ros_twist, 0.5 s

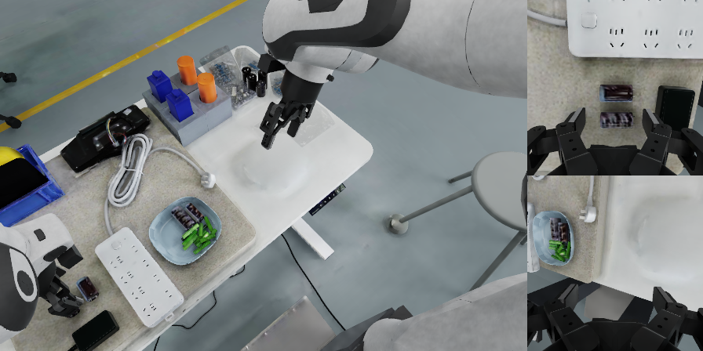R 466 -286 201, -8 42 -91, 16 -89 -42, 85. L 475 215 116, 1 -1 -100, -99 -10 0, 65. Camera 143 0 781, 40 -30 -86, -59 -80 1

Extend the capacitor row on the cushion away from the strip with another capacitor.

right_twist: {linear: {x: 0.000, y: 0.000, z: 0.000}, angular: {x: 0.00, y: 0.00, z: 0.00}}
right_gripper: {position: 0.085}
left_twist: {linear: {x: 0.012, y: -0.142, z: 0.000}, angular: {x: 0.01, y: 0.00, z: 0.01}}
left_gripper: {position: 0.065}
